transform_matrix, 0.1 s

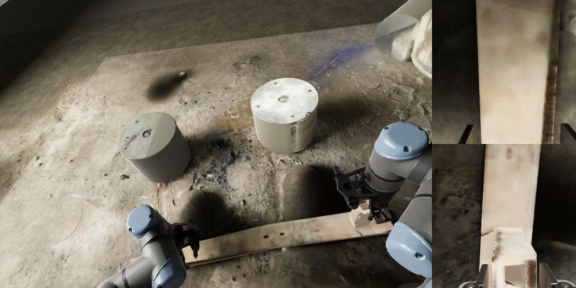R 256 -290 103, 0 0 -100, 100 -2 0, 53. L 280 269 18, 1 0 -100, -100 1 -1, 82. Camera -2 0 848, 65 9 -76, -15 -96 -24
right matrix: 0.015 1.000 0.001 0.256 1.000 -0.015 0.002 -0.290 0.002 0.001 -1.000 0.103; gripper: 0.053
left matrix: -0.008 -1.000 0.006 0.280 -1.000 0.008 -0.002 0.269 0.002 -0.006 -1.000 0.018; gripper: 0.082

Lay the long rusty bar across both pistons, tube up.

right matrix: 0.015 1.000 0.000 0.256 1.000 -0.015 0.001 -0.290 0.001 0.000 -1.000 0.097
left matrix: -0.008 -1.000 0.005 0.280 -1.000 0.008 -0.003 0.269 0.002 -0.005 -1.000 0.014
